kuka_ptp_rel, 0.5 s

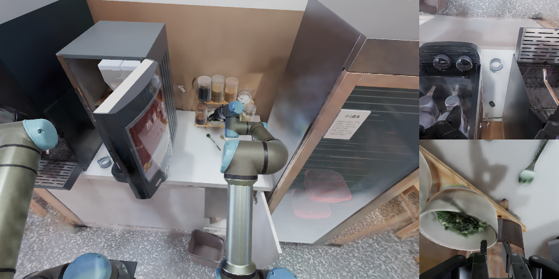R joints 91 -36 65 -157 -64 -35, 907 -28 123, 54 46 -70, -71 70 -9, 22. L joints 110 -115 106 -111 -100 17, 371 529 444, 51 1 -86, -2 100 0, 88. Camera -93 -59 969, 69 2 -73, 6 -100 3

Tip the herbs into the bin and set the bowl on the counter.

R: PTP_REL {A1 0.10, A2 1.78, A3 -0.27, A4 -1.57, A5 -0.06, A6 0.10}
R: GRIP(0.4)
